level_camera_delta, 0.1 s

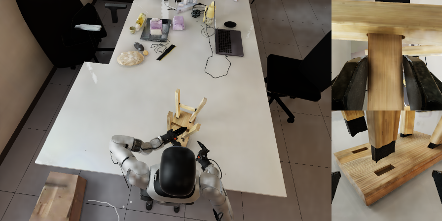R 177 988 365, -52 9 85, 86 1 52, 77. L 124 885 420, 87 2 49, -12 98 18, 26. Camera 1057, 2 86 52, 100 -3 0

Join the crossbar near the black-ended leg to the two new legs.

R487505499500499501501 L502499497500502497474
